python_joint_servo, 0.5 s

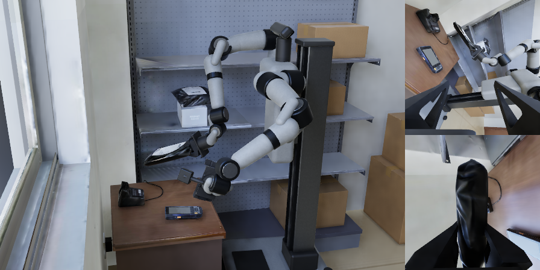R joints -94 -12 -122 -92 -53 -26 -82, 384 -22 224, 78 -42 -46, -41 22 -89, 32. L joints -4 85 -16 -90 69 39 -96, 332 332 271, 6 -99 -14, -36 -15 92, 89. Camera 494 1736 935, -10 -93 -34, -99 11 0
right.servo_j([-1.635, -0.207, -2.130, -1.603, -0.927, -0.459, -1.430])
right.gripper.move(0.032)
left.servo_j([-0.077, 1.481, -0.274, -1.570, 1.202, 0.680, -1.677])
left.gripper.move(0.089)

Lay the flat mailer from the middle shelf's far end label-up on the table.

right.servo_j([-1.440, -0.215, -2.255, -1.660, -1.162, -0.381, -1.481])
right.gripper.move(0.000)
left.gripper.move(0.090)
